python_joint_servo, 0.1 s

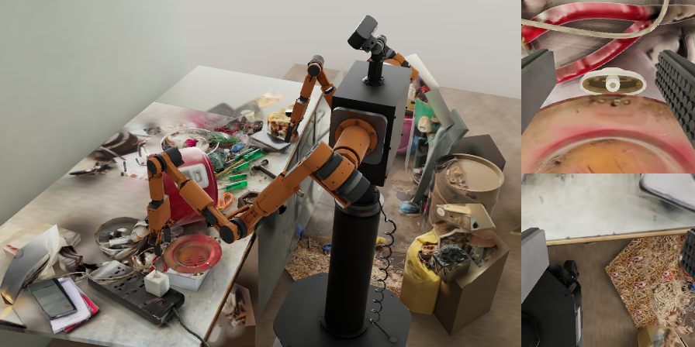R joints 123 -68 -84 -116 30 133 9, 382 -388 125, 26 4 -96, -1 -100 -4, 72. L joints -126 -91 108 -80 -10 113 -23, 567 352 69, 2 0 -100, 5 -100 0, 59. Camera -250 1517 1313, 31 -77 -56, -93 -37 0
right.servo_j([2.140, -1.181, -1.466, -2.020, 0.525, 2.325, 0.165])
right.gripper.move(0.072)
left.servo_j([-2.197, -1.590, 1.891, -1.394, -0.180, 1.974, -0.395])
left.gripper.move(0.059)

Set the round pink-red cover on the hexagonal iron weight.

right.servo_j([2.144, -1.185, -1.471, -2.018, 0.521, 2.325, 0.168])
left.servo_j([-2.200, -1.590, 1.890, -1.385, -0.182, 1.976, -0.394])
left.gripper.move(0.058)
